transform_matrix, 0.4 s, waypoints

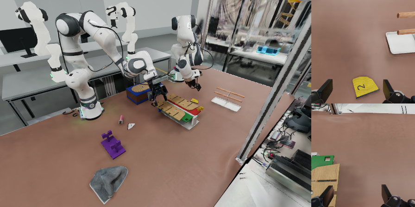R 474 -190 229, 55 2 -83, 6 -100 2, 84. L 394 286 136, 1 60 -80, 100 0 1, 85. Camera 1050 -716 775, -63 52 -58, 64 77 0
right matrix: 0.831 0.064 0.552 0.474 0.063 -0.998 0.020 -0.190 0.552 0.018 -0.834 0.229; gripper: 0.084
left matrix: -0.009 1.000 0.008 0.394 0.799 0.003 0.602 0.286 0.601 0.012 -0.799 0.136; gripper: 0.085

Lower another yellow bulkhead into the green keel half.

right matrix: 0.878 0.086 0.471 0.463 0.078 -0.996 0.036 -0.236 0.472 0.005 -0.882 0.242; gripper: 0.085
left matrix: -0.270 0.948 -0.170 0.417 0.804 0.319 0.502 0.282 0.530 -0.001 -0.848 0.044
